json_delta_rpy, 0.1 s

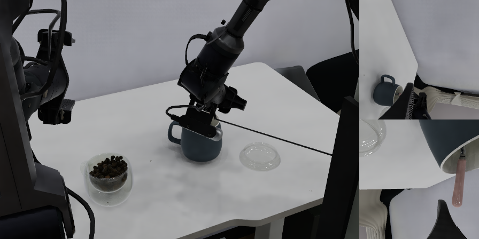R 378 -153 136, 62 -50 -61, 73 66 20, 40. L 337 168 289, 79 -54 -29, 23 -18 96, 99. Camera -435 326 669, 76 -37 -53, -43 -90 0

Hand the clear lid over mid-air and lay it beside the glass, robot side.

{"right": {"position": {"x": -12.8, "y": -3.7, "z": -0.4}, "rotation": {"roll": -0.5, "pitch": 0.9, "yaw": 0.5}}, "left": {"grip": 1.00}}
